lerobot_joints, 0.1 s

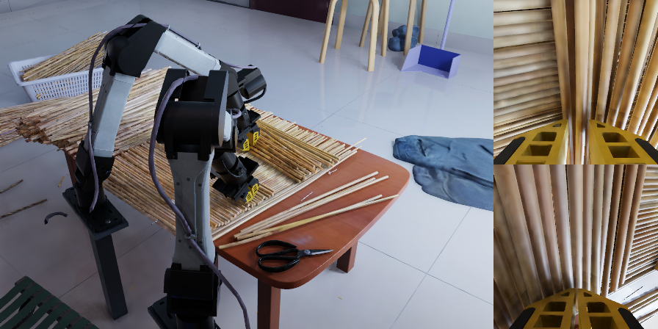R joints 46 102 57 -21 21 -53, 303 8 28, 51 3 -86, 86 9 51, 0. L joints -5 115 79 -34 -1 -96, 448 198 29, 34 0 -94, 94 3 34, 14. Camera -242 -688 671, 52 67 -53, 79 -61 0
{"right_j1.pos": 46.5, "right_j2.pos": 102.0, "right_j3.pos": 56.5, "right_j4.pos": -21.4, "right_j5.pos": 20.8, "right_j6.pos": -53.3, "right_grip.pos": 0, "left_j1.pos": -5.0, "left_j2.pos": 115.4, "left_j3.pos": 79.1, "left_j4.pos": -33.8, "left_j5.pos": -1.3, "left_j6.pos": -96.0, "left_grip.pos": 15}

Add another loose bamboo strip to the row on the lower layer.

{"right_j1.pos": 46.9, "right_j2.pos": 103.0, "right_j3.pos": 56.0, "right_j4.pos": -21.7, "right_j5.pos": 18.9, "right_j6.pos": -53.1, "right_grip.pos": 0, "left_j1.pos": -4.8, "left_j2.pos": 115.6, "left_j3.pos": 78.9, "left_j4.pos": -34.0, "left_j5.pos": -1.0, "left_j6.pos": -96.0, "left_grip.pos": 14}
